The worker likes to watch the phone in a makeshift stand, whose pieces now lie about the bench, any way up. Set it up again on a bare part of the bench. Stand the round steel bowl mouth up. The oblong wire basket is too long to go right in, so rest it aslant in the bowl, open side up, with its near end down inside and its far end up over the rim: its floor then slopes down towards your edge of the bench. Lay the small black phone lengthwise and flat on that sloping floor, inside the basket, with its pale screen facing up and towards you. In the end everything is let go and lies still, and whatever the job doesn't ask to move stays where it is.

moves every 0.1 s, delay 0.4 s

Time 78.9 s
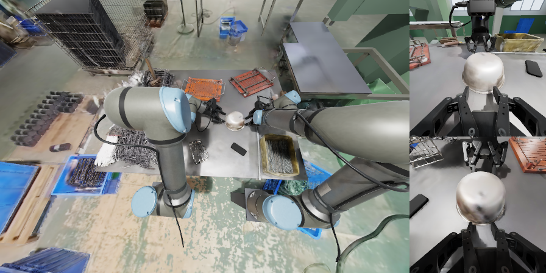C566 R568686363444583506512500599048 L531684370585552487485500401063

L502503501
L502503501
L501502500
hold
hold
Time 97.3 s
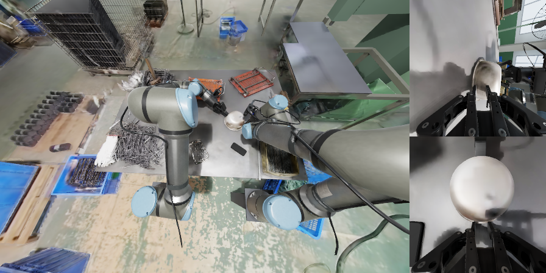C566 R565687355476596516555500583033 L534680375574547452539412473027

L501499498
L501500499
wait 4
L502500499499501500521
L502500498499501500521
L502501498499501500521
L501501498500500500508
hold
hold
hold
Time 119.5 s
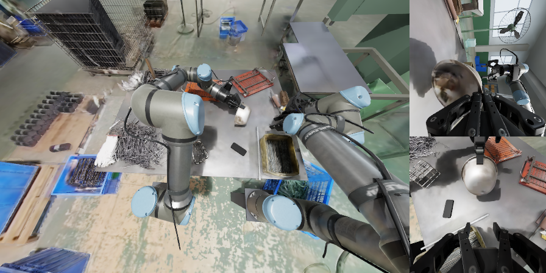C566 R591648336463589525556501583062 L554644362581518445515402491003

L494512504510500518497
L493513504510500519497
L493514504511500519497
L493514505511500519497
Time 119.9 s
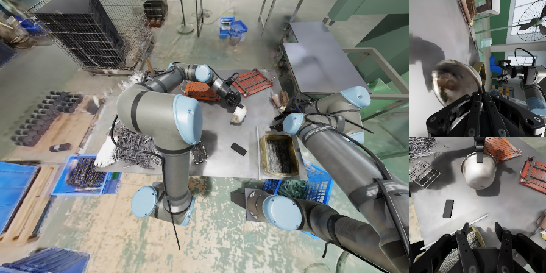C566 R591648336463589525556501583066 L551645363575542449537409479003

L494514504511500518497
L496514502510500518497
L497513502510500518497
L497514502510500518497
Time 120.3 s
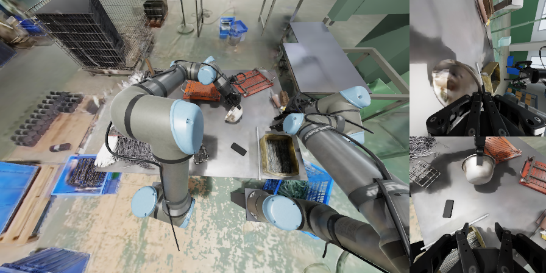C566 R591648336463589525556501583066 L549650365562565456557424468003

L496513503511500518497
L497513502511500518497
L497513502511500519497
L497513502511500519497
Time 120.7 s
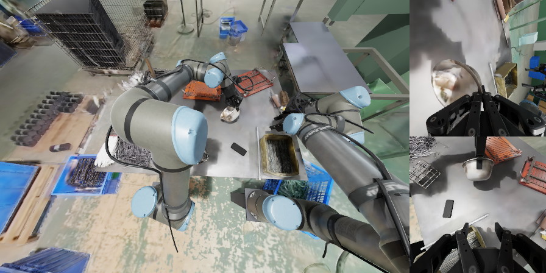C566 R591648336463589525556501583066 L547655366544583465572444459003

L497514503511500518497
L498514502510500517497
L499509502506500511497
L500509501506500511497
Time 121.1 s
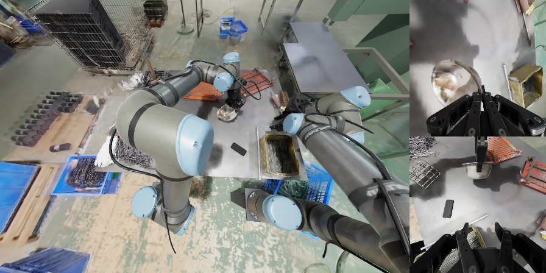C566 R591648336463589525556501583066 L545659367523595478583469453003

L499510501506500511497
L500511500507500512497
L499509501506500511497
L500508501506500510497
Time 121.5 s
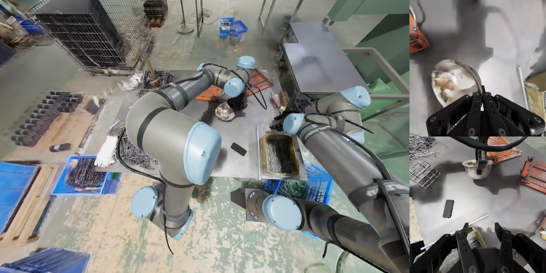C566 R591648336463589525556501583066 L544663368504599488587491451003

L500508501505500510497
L500508500504500509497
L500507500504500507497
L500507500503500506497
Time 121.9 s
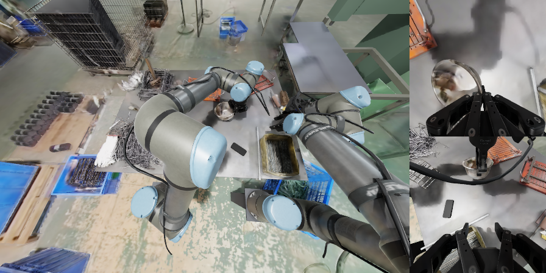C566 R591648336463589525556501583066 L544666368490599496587507451003

L500507500503500505497
L500507500502500505497
L500506500502500504497
L500506500502500504497
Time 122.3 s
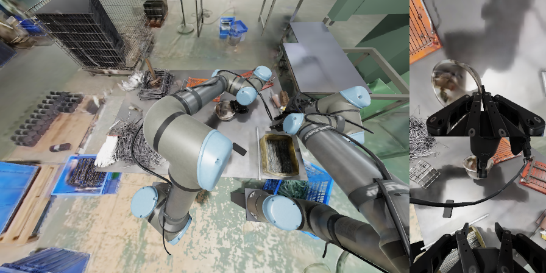C566 R591648336463589525556501583066 L543668368480598502586519452003

L501504500501500503497
L501504499
L501504500500500501497
L500505499
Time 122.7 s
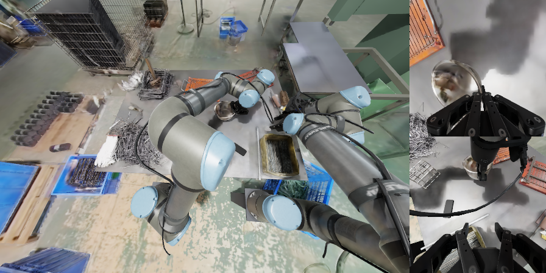C566 R591648336463589525556501583066 L543669368474596505584525453003

L500505500501500502497
L500506499
L501505500
L501505500500500501497
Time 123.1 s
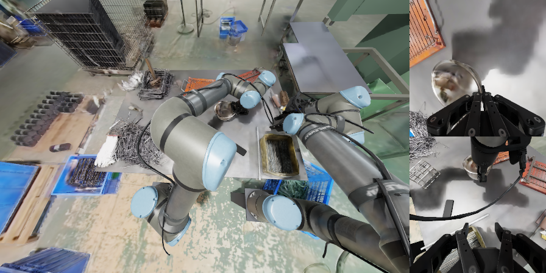C566 R591648336463589525556501583066 L543670368472596506584527453003

L501505499
L500505499501500502497
L500504499
L500504500
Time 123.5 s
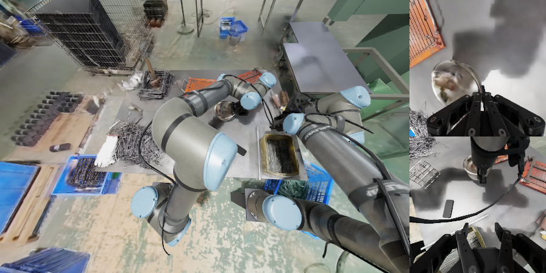C566 R591648336463589525556501583066 L543671368471595507583529453003

L501503500
L501503500
L501502500
L500502499
